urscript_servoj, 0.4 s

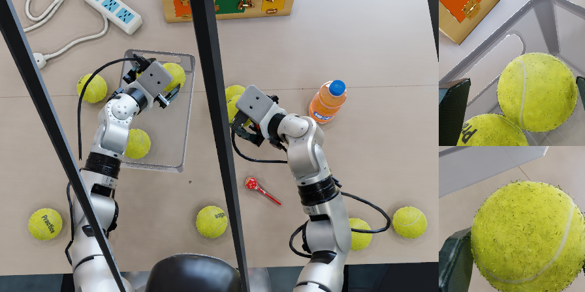R joints -62 -27 22 17 9 47 52, 392 -21 109, 40 67 -63, 88 -46 7, 62. L joints -57 34 -20 39 -8 22 -30, 467 153 73, 79 -34 -51, -54 -77 -33, 70. Camera 98 -16 932, 25 3 -97, 13 -99 0
servoj([-1.0855, -0.4691, 0.3868, 0.2948, 0.1640, 0.8286, 0.9034]) # right
rq_move(62) # right
servoj([-0.9964, 0.5948, -0.3444, 0.6753, -0.1373, 0.3798, -0.5310]) # left
rq_move(37) # left

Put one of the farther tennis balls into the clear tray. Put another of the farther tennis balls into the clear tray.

servoj([-1.3356, -0.2696, 0.5479, 0.4334, 0.0663, 0.9481, 0.8226]) # right
rq_move(118) # right
servoj([-0.9391, 0.7386, -0.2052, 0.3977, -0.2609, 0.6952, -0.5562]) # left
rq_move(0) # left
